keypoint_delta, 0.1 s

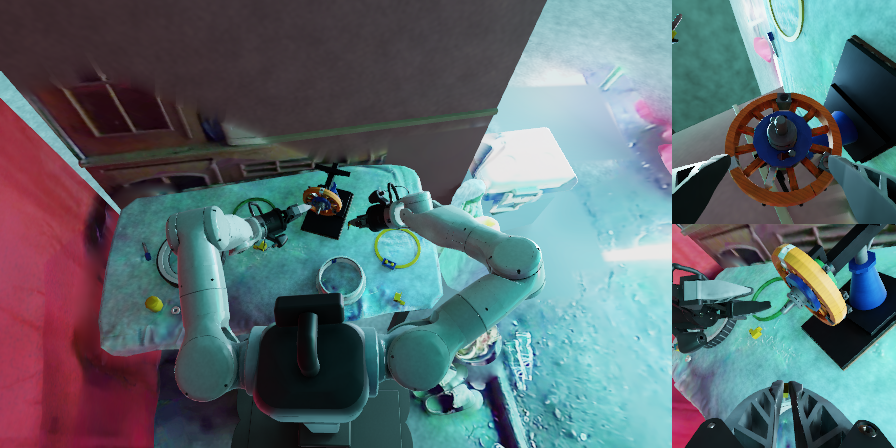R 54 1091 632, -71 66 25, 67 51 54, 7. L -106 1130 708, 77 33 55, -48 86 16, 77. Camera 1320, 0 86 50, 100 0 0

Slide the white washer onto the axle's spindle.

R500500500505504504495496496 L496498499499504501503497499
